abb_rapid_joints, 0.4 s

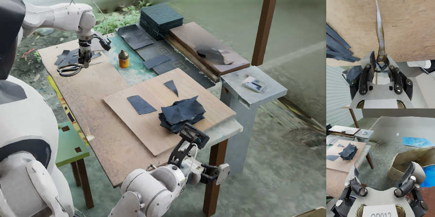R joints -79 -58 119 -130 -36 -9 78, 461 -341 291, 93 26 -27, 27 -96 1, 126. L joints -10 -38 53 -44 -32 -27 -74, 422 581 61, -13 1 -99, -10 -99 1, 28. Camera 25 -836 1035, 38 65 -66, 86 -50 0
T_ROB_R: MoveAbsJ [-78.8,-58.4,119.3,-130.1,-35.9,-8.9,78.1], vmax, fine, tool0;
T_ROB_R: g_MoveTo 126.2;
T_ROB_L: MoveAbsJ [-10.1,-38.4,52.7,-43.7,-31.9,-27.2,-74.0], vmax, fine, tool0;
T_ROB_L: g_MoveTo 27.9;

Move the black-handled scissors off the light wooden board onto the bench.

T_ROB_L: MoveAbsJ [-3.9,-40.9,51.7,-36.6,-34.7,-28.9,-73.7], vmax, fine, tool0;
T_ROB_L: g_MoveTo 0.0;
